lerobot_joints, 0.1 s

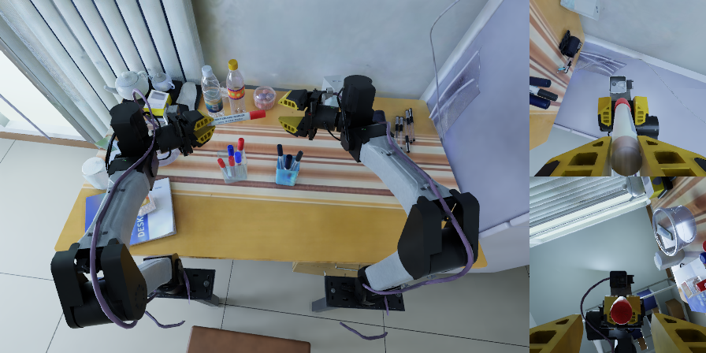R joints 16 92 69 3 -54 91, 382 -11 290, 31 93 -19, -33 -8 -94, 43. L joints 10 70 47 7 65 -95, 336 168 286, 56 -82 -12, 34 10 94, 16. Camera -91 18 826, 47 1 -88, 5 -100 1
{"right_j1.pos": 16.0, "right_j2.pos": 91.7, "right_j3.pos": 69.2, "right_j4.pos": 3.4, "right_j5.pos": -54.3, "right_j6.pos": 91.3, "right_grip.pos": 46, "left_j1.pos": 10.1, "left_j2.pos": 69.6, "left_j3.pos": 46.6, "left_j4.pos": 7.0, "left_j5.pos": 65.0, "left_j6.pos": -95.0, "left_grip.pos": 16}

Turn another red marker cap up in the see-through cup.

{"right_j1.pos": 18.8, "right_j2.pos": 92.7, "right_j3.pos": 68.1, "right_j4.pos": 7.7, "right_j5.pos": -49.9, "right_j6.pos": 94.4, "right_grip.pos": 46, "left_j1.pos": 10.0, "left_j2.pos": 69.6, "left_j3.pos": 46.5, "left_j4.pos": 7.2, "left_j5.pos": 65.0, "left_j6.pos": -95.0, "left_grip.pos": 12}
